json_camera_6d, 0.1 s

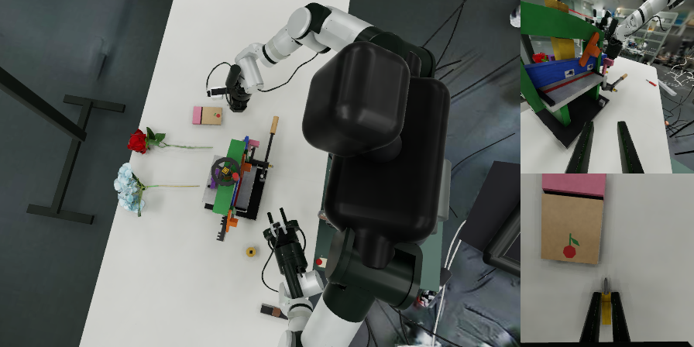R -97 -272 1328, -26 23 94, -8 -97 22, 12. L 53 136 1125, -27 -85 46, 93 -35 -9, 30. Camera 1250, 0 -22 -97
{"right": {"position": [-0.097, -0.272, 1.328], "rotation": [-0.961, 0.020, -0.276, -0.083, -0.972, 0.220], "gripper": 0.012}, "left": {"position": [0.053, 0.136, 1.125], "rotation": [-0.234, -0.403, -0.885, 0.933, -0.349, -0.088], "gripper": 0.030}}

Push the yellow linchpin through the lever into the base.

{"right": {"position": [-0.097, -0.273, 1.321], "rotation": [-0.961, 0.020, -0.276, -0.083, -0.972, 0.219], "gripper": 0.000}, "left": {"position": [0.053, 0.136, 1.125], "rotation": [-0.234, -0.403, -0.884, 0.933, -0.349, -0.088], "gripper": 0.030}}
